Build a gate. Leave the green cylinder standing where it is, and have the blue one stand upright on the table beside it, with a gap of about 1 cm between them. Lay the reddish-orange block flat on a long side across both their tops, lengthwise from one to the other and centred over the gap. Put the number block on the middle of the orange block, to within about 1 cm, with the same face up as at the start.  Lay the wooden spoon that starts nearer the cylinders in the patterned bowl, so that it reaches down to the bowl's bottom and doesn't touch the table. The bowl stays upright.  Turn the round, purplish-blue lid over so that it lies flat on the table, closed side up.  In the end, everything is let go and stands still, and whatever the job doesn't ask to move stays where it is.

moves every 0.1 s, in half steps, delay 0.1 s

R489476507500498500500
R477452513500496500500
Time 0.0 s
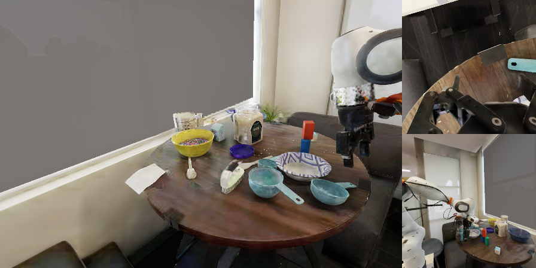C522 R605585371512598482414501449088e669481294

R453430526501482503500
R435420535501470504500
R414436549500450506500
R400456557500436506500
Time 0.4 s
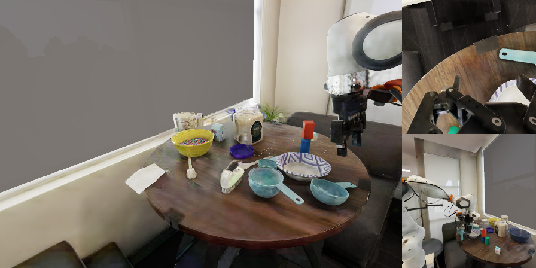C522 R599577374510598486419500442088e667481295

R389478566500422506500
R385492571500416506500
R380498580501412509500
R379500583503410510500
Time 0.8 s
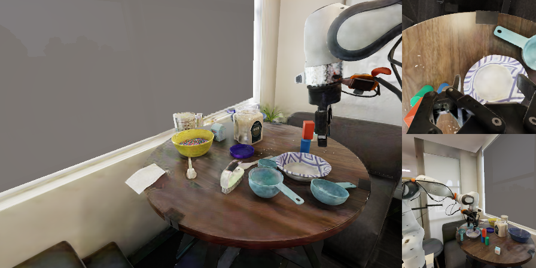C522 R584572381509599490446497416088e660481304

R376500585505410510500
R377498583505410510500
R377498581507410511500
R379498581506412513500
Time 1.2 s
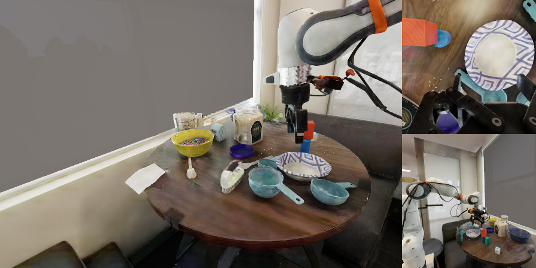C522 R567572392506600495489496401088e649482313

R393512571505424510500
R405522563503434510500
R430536544502454507500
R449544531501470504500
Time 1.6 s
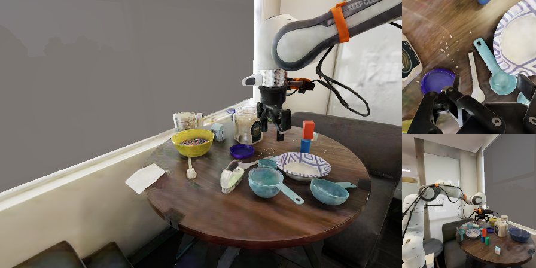C522 R554574400502600499524499403088e640486321

R468532519501482504500
R479516512501490504500
R485500507501494504500
R488494504
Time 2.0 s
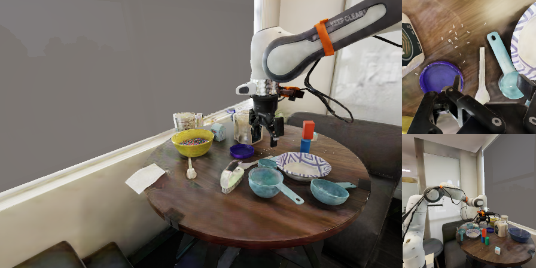C522 R549580403502600500536499407088e636488325

R488492504
R490494503
R491496501
R493498502
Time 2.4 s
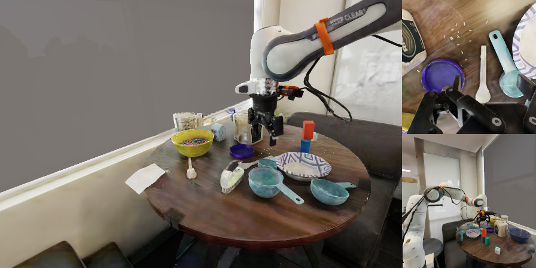C522 R548579403501600500537500407088e635488325

R497500501
hold
hold
hold
hold
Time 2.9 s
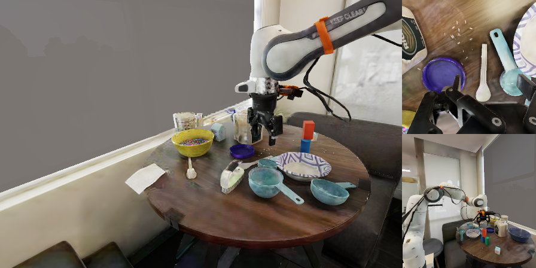C522 R548579404500600500537500407088e636488325

hold
hold
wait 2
R498504499500500500460
R499508497500500500460
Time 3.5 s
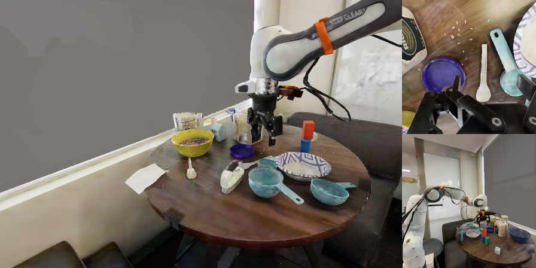C522 R548579404500600500537500407088e635488325

R497514497500500500460
R498520495500500500460
R498518495500500500460
R500518494500498500469
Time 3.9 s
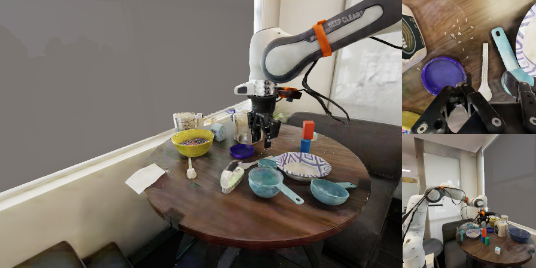C522 R547581404500600500537500407051e635489325

R501518492500498500479
R503516491500498500489
R503516491
R504516489
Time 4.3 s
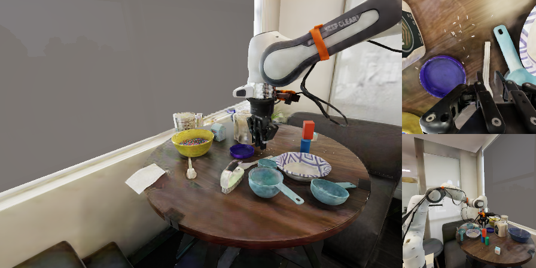C522 R546583404500600500538500408025e634489326

R506514489
R508510490
R507508492
R509506492
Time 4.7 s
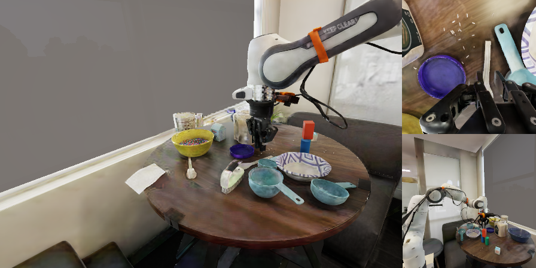C522 R545584403500600500538500408025e634489326

R509506492
R509504492
R507500492
R506496494
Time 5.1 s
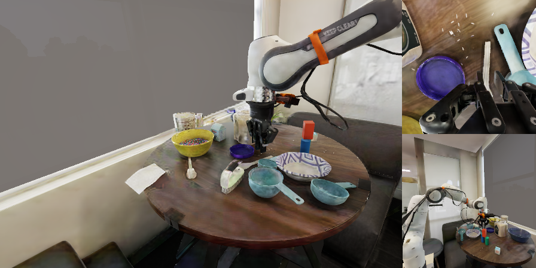C522 R546585403500600500538500408025e634489326

R506494496
R504492495
R503494497
R501496498
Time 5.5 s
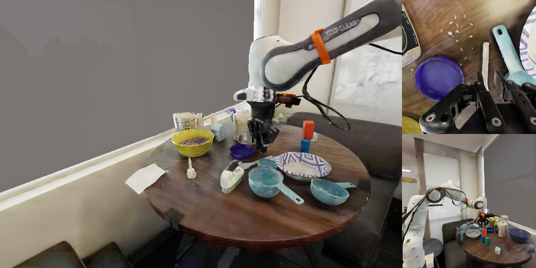C522 R546585402500600500538500408025e634489326

hold
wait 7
R499516502
R499528502
R499544502
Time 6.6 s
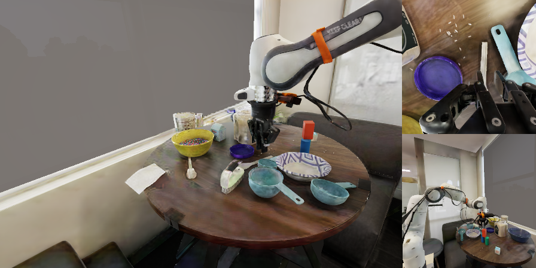C522 R547585402500600500539500408025e634489325

R499556504
R498556506
R496552505
R496540505
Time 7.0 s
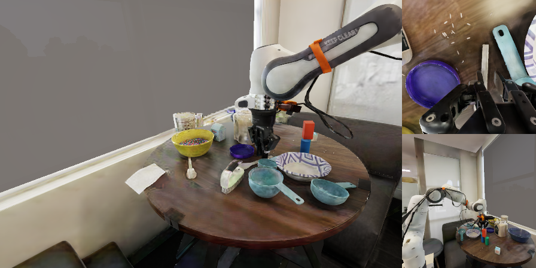C522 R547592401500600500539500408025e634489326

R498530506
R497518508
R497510508
R497508508
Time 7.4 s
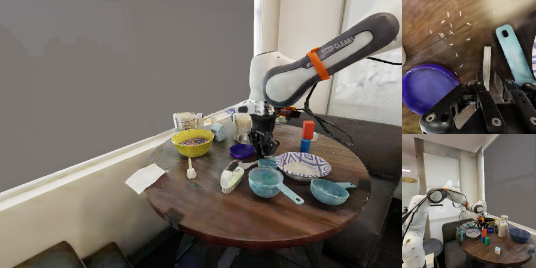C522 R547595401500600500539500408025e633490327

R498508506
R498508506500500500475
R498508506500500500475
R498508506501500498477
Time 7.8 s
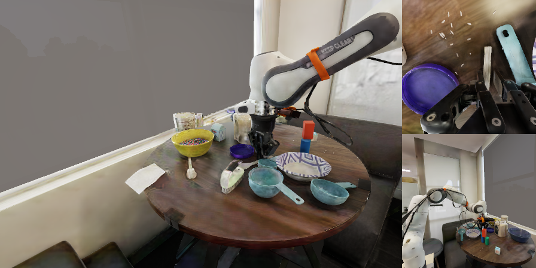C522 R547595402499600500539500408017e633490327

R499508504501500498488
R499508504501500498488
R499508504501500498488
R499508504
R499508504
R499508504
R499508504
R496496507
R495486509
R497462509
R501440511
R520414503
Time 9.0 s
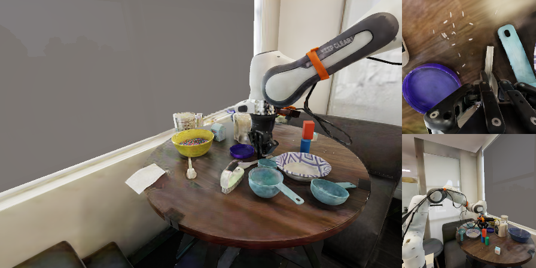C522 R546594402499600500538501408012e633490327

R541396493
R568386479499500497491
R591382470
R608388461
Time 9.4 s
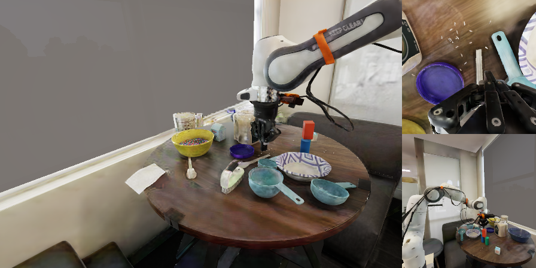C522 R550583403499600501537501407000e636488324

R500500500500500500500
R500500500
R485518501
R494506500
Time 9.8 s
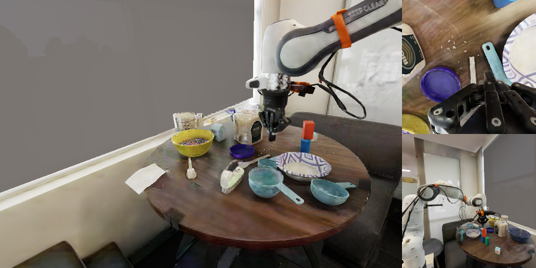C522 R555578403499600501537501407000e641485321

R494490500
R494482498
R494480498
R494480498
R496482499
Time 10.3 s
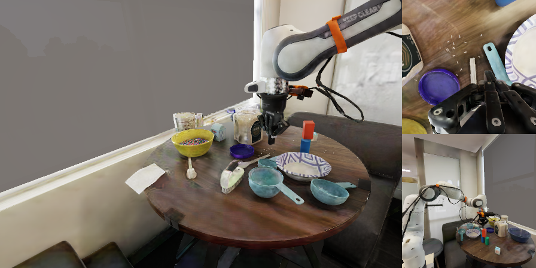C522 R555579403499600501537501407000e640486322

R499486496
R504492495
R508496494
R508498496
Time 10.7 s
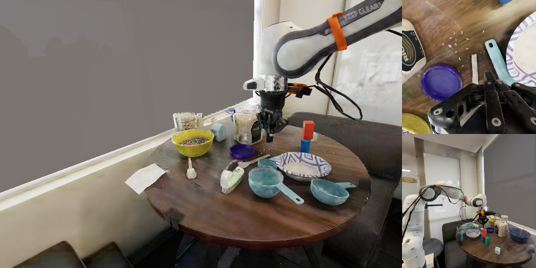C522 R553577403499600501538502407000e640486322

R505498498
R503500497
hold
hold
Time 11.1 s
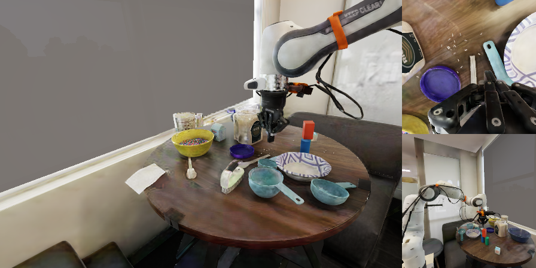C522 R554577403499600500538501407000e640486321

hold
hold
R490502499500500500527
R478504497500498500527
R459506497500496500525
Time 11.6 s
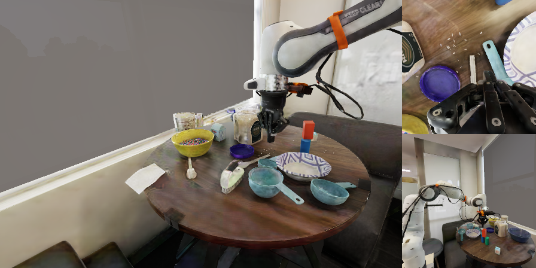C522 R554577403499600500538501407007e640486321

R442508497500496500515
R430514500499494497506
R425520502499494497500
R430530506499494497500
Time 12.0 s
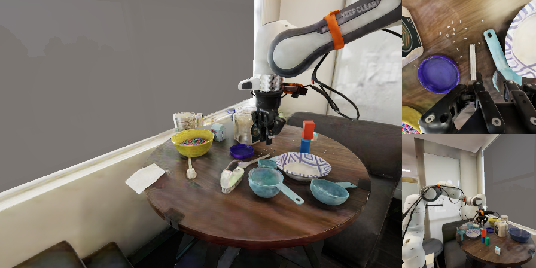C522 R548577400499600500540501408027e638487322

R440538509
R456546510
R468548512
R476542515
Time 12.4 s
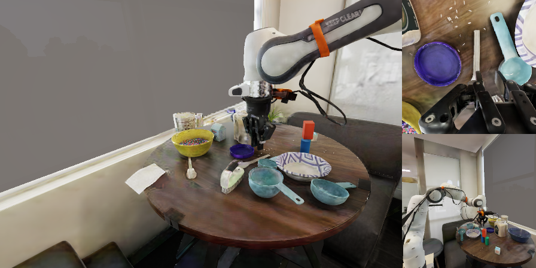C522 R542581399500600499542499409027e633489325

R480536516
R480532514
R483530513
R483530513
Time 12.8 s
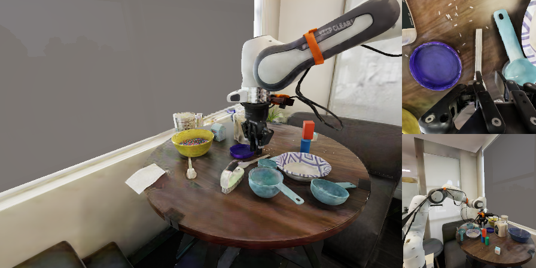C522 R541585400500600498542498409027e631490327

R485532512
R486534510
R488532511
R489526509
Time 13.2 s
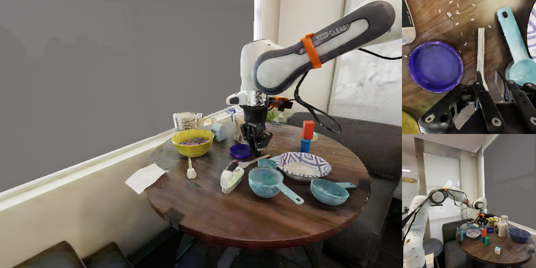C522 R540587400500600498542498409027e631491328

R491522508
R491518508
R491516508
R491516508
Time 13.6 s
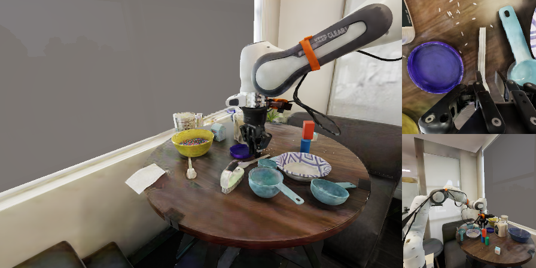C522 R540588400500600498542498409027e630491328

R494514506
R496512505
R499506504
R503500503
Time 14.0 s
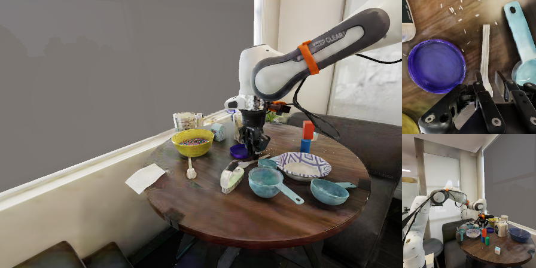C522 R539590401500600499542500409027e629492329

R503498503
R504496501
hold
hold
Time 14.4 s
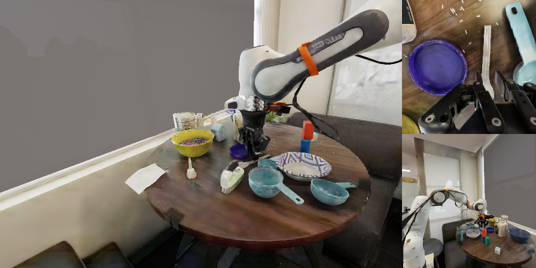C522 R539591401500600500542500409027e629492329

hold
hold
hold
hold
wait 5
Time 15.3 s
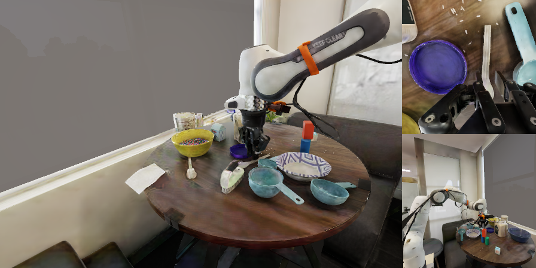C522 R539590401500600500542500409027e629492328

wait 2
R504508499
R507512498
R506512500
R504514501
R501516503
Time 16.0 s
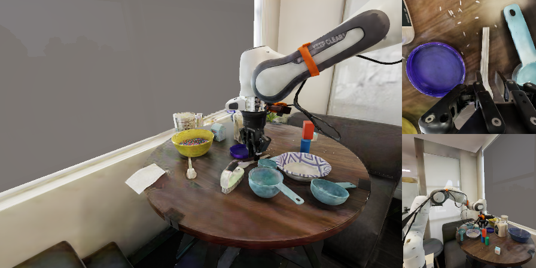C522 R540591401500600500542499409027e629492328

R499518504
R497518503
R496516505
R494514504
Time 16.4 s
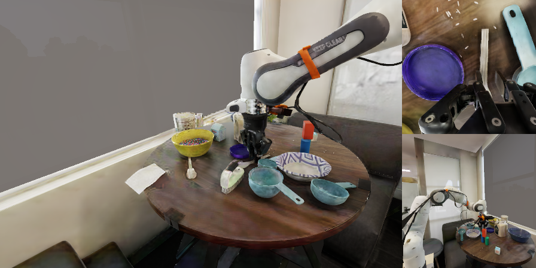C522 R540593400501600499542499409027e629492328

R494514506
R494514506
R494514506
R494514506
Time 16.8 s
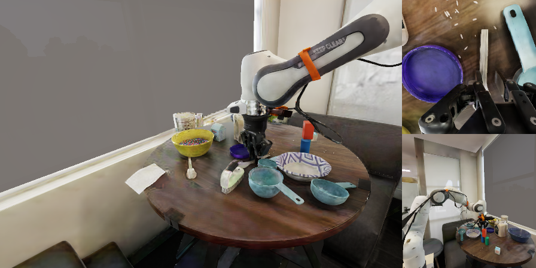C522 R540594400500600500542499409027e629492328

R494514506
R494516506
R494518506
R494520506
